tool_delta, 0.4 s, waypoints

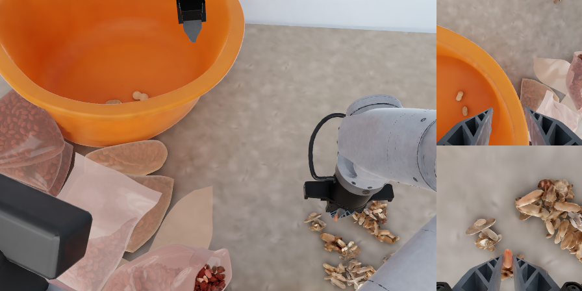R 209 801 388, -1 100 2, 100 1 -2, 7. L -43 502 533, 0 100 0, 10 0 -100, 28. Camera 856, 0 83 55, 100 0 0

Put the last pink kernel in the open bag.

R449415503519511460493 L500500500500500500501
